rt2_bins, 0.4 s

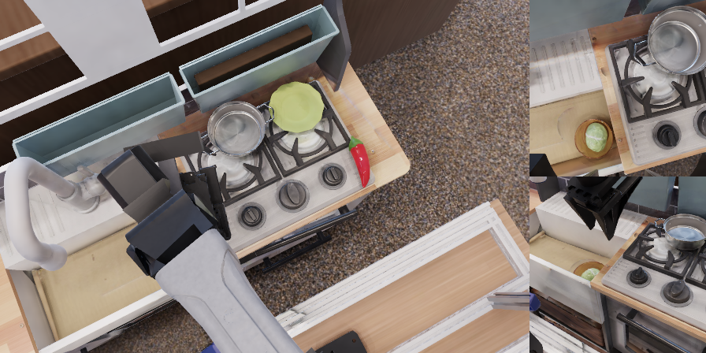R 275 52 91, 33 -12 -93, -24 -97 4, 50. Camera 154 9 746, 22 -12 -97, -45 -89 1

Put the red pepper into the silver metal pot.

0 121 46 125 129 117 136 78
